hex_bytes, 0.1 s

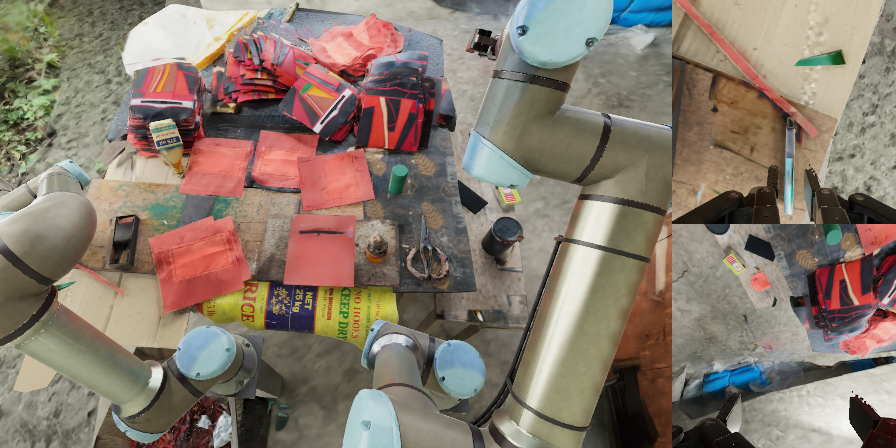R 292 393 525, 30 64 70, -92 1 39, 87. L -815 990 480, 0 100 0, -96 0 -28, 23. Camera 1054, 0 88 48, 100 0 0

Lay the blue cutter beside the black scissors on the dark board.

8008008008008008000007FF80284A800800800BBE
